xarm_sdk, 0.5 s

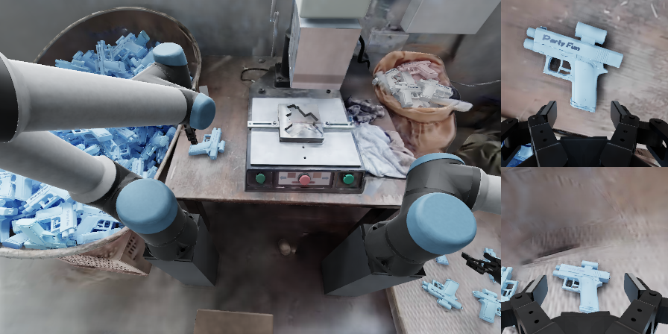R 89 -824 199, 77 6 -63, 6 -100 -2, 85. L 331 311 581, 0 0 -100, -96 -27 0, 62. Camera -210 71 1169, 57 4 -82, 7 -100 0
right.set_servo_cartesian([89.2, -824.3, 198.9, -178.1, -50.8, 1.7])
right.set_gripper_position(848)
left.set_servo_cartesian([331.2, 311.4, 581.5, -179.9, 0.1, -74.1])
left.set_gripper_position(620)

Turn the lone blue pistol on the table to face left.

right.set_servo_cartesian([87.4, -825.9, 201.4, -178.4, -50.6, 1.9])
right.set_gripper_position(850)
left.set_servo_cartesian([330.4, 311.8, 573.2, -180.0, 0.2, -74.3])
